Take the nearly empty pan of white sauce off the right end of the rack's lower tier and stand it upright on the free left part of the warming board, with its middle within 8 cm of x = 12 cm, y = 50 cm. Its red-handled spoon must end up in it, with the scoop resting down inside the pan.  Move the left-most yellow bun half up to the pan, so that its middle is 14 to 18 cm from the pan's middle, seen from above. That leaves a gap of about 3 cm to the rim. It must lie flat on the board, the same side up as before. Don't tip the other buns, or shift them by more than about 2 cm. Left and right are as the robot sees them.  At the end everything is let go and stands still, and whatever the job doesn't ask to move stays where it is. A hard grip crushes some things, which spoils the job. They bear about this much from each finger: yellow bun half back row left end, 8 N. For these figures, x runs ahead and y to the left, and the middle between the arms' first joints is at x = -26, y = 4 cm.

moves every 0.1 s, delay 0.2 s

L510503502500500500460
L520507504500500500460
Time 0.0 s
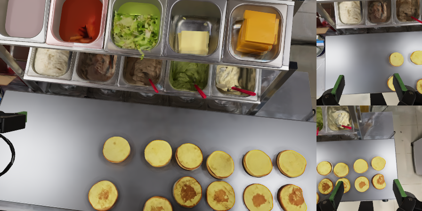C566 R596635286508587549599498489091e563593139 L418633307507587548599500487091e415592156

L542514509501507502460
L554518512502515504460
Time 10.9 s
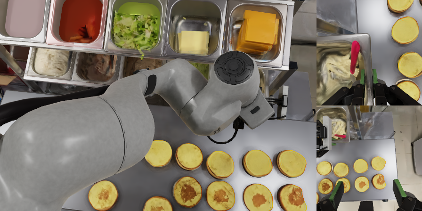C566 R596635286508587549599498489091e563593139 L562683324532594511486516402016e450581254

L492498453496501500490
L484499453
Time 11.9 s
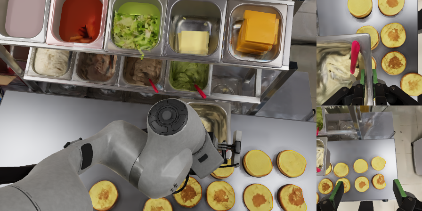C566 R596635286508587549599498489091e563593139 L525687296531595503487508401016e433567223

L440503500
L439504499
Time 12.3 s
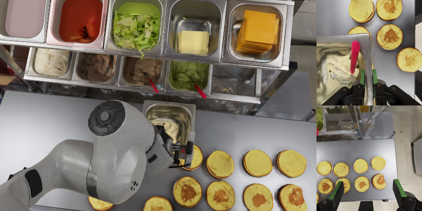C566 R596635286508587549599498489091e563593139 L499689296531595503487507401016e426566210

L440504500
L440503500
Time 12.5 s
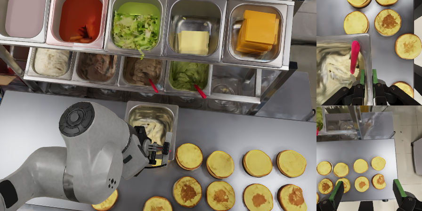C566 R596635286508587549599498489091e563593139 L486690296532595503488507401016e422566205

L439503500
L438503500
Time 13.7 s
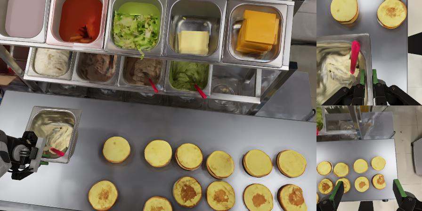C566 R596635286508587549599498489091e563593139 L414698295533594504489508401016e415567198

L475516502
L481516503
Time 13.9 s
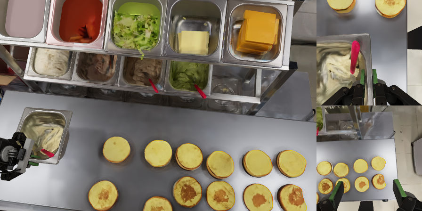C566 R596635286508587549599498489091e563593139 L405701294533594503489507401016e415566204

L481517503
L486516503
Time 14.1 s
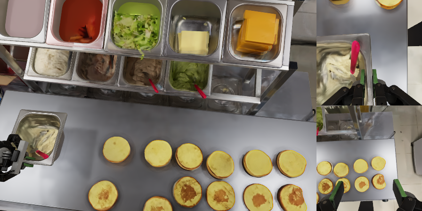C566 R596635286508587549599498489091e563593139 L401705294533594503488508401016e414566209

L491514503
L497510503
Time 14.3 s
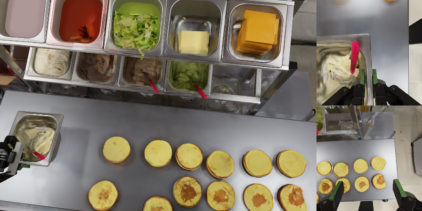C566 R596635286508587549599498489091e563593139 L398709294533594503488507401016e412565214

L499509502
L500506501
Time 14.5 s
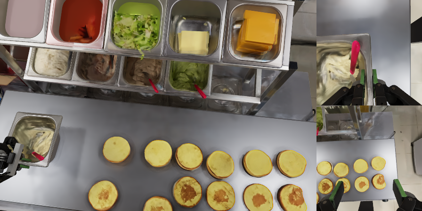C566 R596635286508587549599498489091e563593139 L397711295533594504488508401016e412565217

L500503501
hold
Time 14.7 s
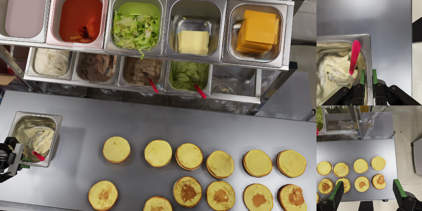C566 R596635286508587549599498489091e563593139 L397712295533594504488508401016e412565219

hold
L500501501500500500521
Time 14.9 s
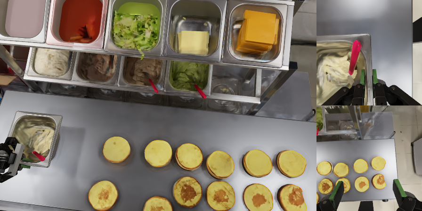C566 R596635286508587549599498489091e563593139 L397712295533594504488508401016e411565219

L500501501501500500521
L500501501501501500520
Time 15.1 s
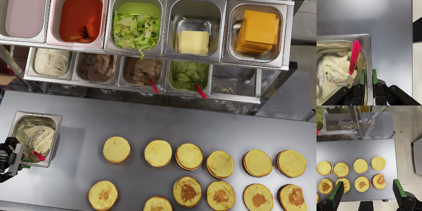C566 R596635286508587549599498489091e563593139 L397712295533594504488508401016e411565219

L499500500500500500511
L499492499
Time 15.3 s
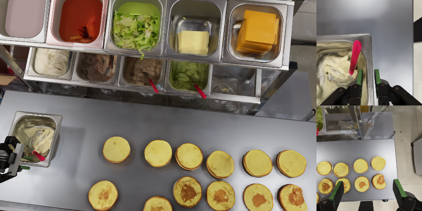C566 R596635286508587549599498489091e563593139 L397712295533594504488509401030e411565220

L499486498
L500472497
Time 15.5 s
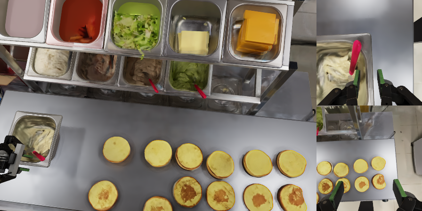C566 R596635286508587549599498489091e563593139 L397712295533594504488508401036e412565218

L500465496
L507460498
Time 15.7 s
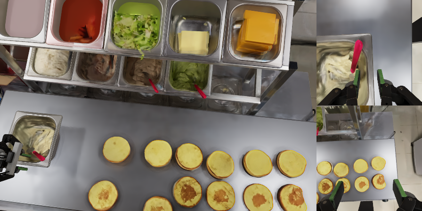C566 R596635286508587549599498489091e563593139 L397707295534594504488509401036e412565213

L513461500
L534477507500500503500
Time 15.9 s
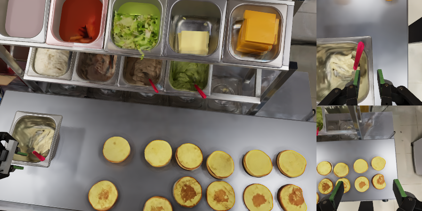C566 R596635286508587549599498489091e563593139 L397701295534594504488509401036e414566207

L548491511500499504500
L560504514500499504500
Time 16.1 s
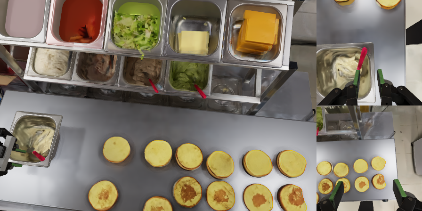C566 R596635286508587549599498489091e563593139 L402692296533594504488509401036e416567199

L557506515500499504500
L555509515500499503500
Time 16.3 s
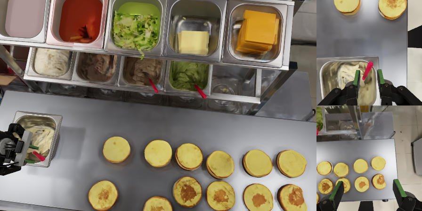C566 R596635286508587549599498489091e563593139 L415693299530595504488508401036e417567198

L555513515
L553517514500499501500
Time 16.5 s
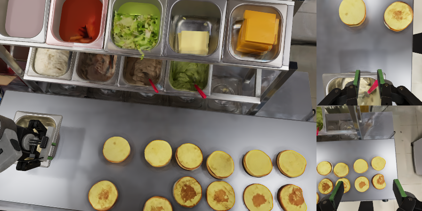C566 R596635286508587549599498489091e563593139 L424694301528596504488507401036e417567199

L551517513
L551519513
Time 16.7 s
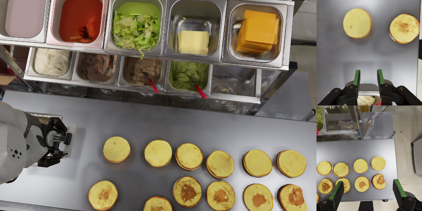C566 R596635286508587549599498489091e563593139 L438698304527596504489507401036e419566207

L550520513
L539517510
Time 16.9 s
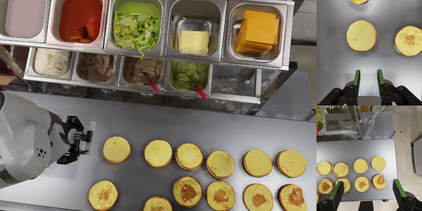C566 R596635286508587549599498489091e563593139 L446700306526596503489507401036e420565213

L529512508
L512504504
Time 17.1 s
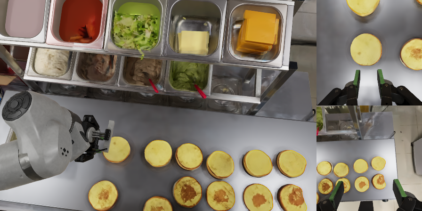C566 R596635286508587549599498489091e563593139 L458706309526596503489507401036e423565222

L503500502
hold
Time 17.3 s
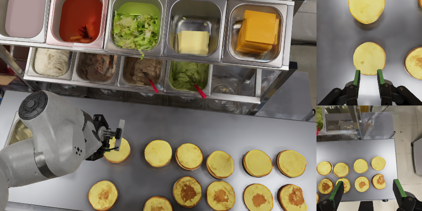C566 R596635286508587549599498489091e563593139 L462707310527596504489507401036e424566225

hold
hold
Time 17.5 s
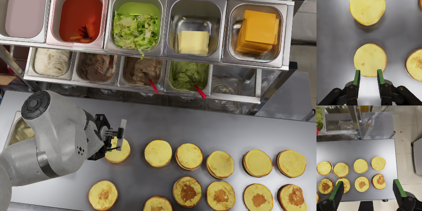C566 R596635286508587549599498489091e563593139 L461707310527596504489507401036e424566225

hold
hold
hold
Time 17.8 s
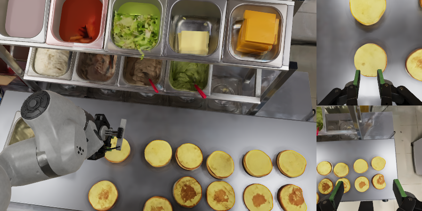C566 R596635286508587549599498489091e563593139 L461707310527596504489507401036e424566225

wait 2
L515502498500499500513
L530505497500498500513
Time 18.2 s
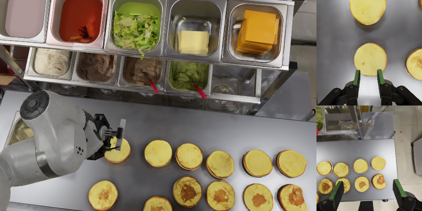C566 R596635286508587549599498489091e563593139 L461707310527596504489507401036e424566225

L540507497500497501510
L537508498
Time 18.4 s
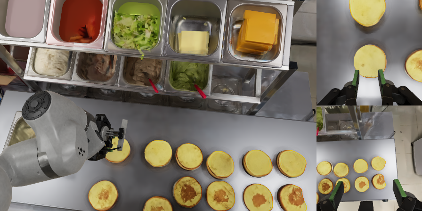C566 R596635286508587549599498489091e563593139 L464707309527596504490507401045e425566225

L532510499500498500500
L531513499
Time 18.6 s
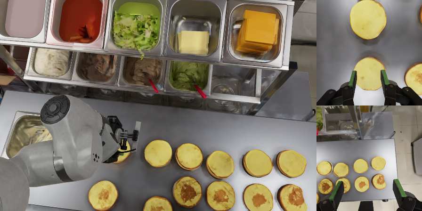C566 R596635286508587549599498489091e563593139 L474709308526597504492506401050e428566228

L521522501
L512527503501498500500
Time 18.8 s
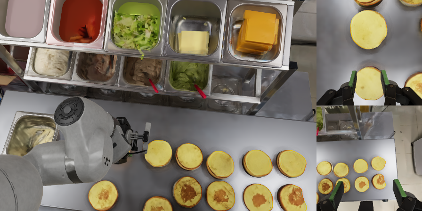C566 R596635286508587549599498489091e563593139 L479710308526597504492506401050e429567231

L502528504
L501526503
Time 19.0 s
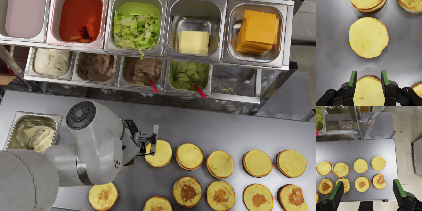C566 R596635286508587549599498489091e563593139 L483716308526597505494507400050e433569237

L502520503
L501517503
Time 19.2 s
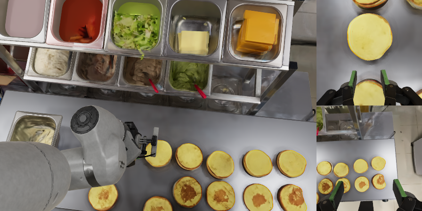C566 R596635286508587549599498489091e563593139 L483721308526597505494507400050e435571243

L497512502
L493510502
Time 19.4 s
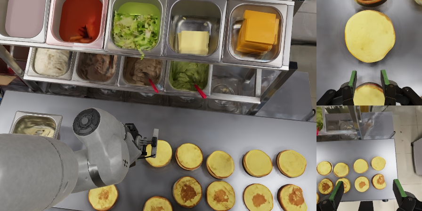C566 R596635286508587549599498489091e563593139 L483725309526596505494507400050e436573246

L490505503
L489503502
